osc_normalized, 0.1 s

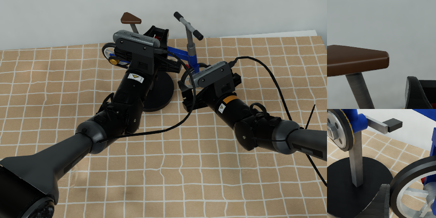R 441 -110 129, 86 32 -39, 38 -92 8, 79. L 495 -26 235, 90 -44 -2, -44 -90 0, 25. Camera 12 26 776, 48 -6 -88, -13 -99 0

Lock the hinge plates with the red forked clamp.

[0.000, 0.000, 0.000, 0.000, 0.000, 0.000, 0.23, -0.001, 0.003, -0.002, -0.005, -0.005, 0.001, 1.00]
